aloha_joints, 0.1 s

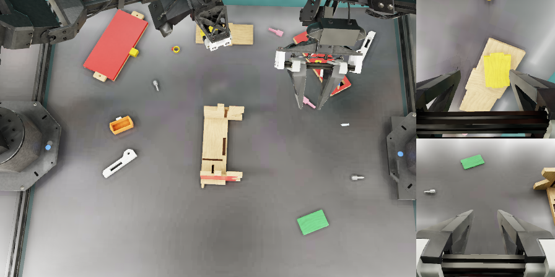R joints -42 16 19 43 100 -141, 77 -168 141, -87 3 -50, 2 100 1, 29. L joints 33 36 -16 0 69 -169, 280 36 41, 1 -1 -100, 92 38 1, 60. Camera -173 14 812, 25 2 -97, 3 -100 -1
[0.575, 0.630, -0.280, -0.001, 1.206, -2.953, 0.98, -0.727, 0.276, 0.328, 0.744, 1.746, -2.460, 0.47]

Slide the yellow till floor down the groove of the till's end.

[0.590, 0.650, -0.294, -0.004, 1.210, -2.980, 1.00, -0.727, 0.276, 0.328, 0.743, 1.747, -2.460, 0.49]
